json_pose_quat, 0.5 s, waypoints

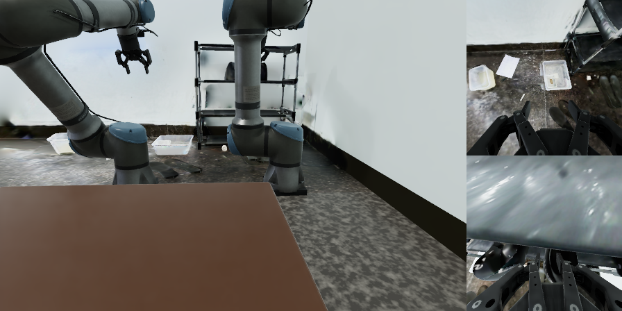R 586 -223 464, 55 8 -83, 15 -99 0, 39. L 365 336 420, 45 -3 -89, -6 -100 0, 82. Camera -869 -54 392, 96 -4 -29, -4 -100 0
{"right": {"position": [0.586, -0.223, 0.464], "rotation": [0.021, -0.955, -0.071, -0.289], "gripper": 0.039}, "left": {"position": [0.365, 0.336, 0.420], "rotation": [0.008, 0.972, -0.028, 0.233], "gripper": 0.082}}

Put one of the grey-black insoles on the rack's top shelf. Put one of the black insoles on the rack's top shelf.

{"right": {"position": [0.482, -0.236, 0.510], "rotation": [0.020, -0.954, -0.068, -0.290], "gripper": 0.078}, "left": {"position": [0.314, 0.299, 0.339], "rotation": [0.053, 0.930, -0.333, 0.146], "gripper": 0.081}}
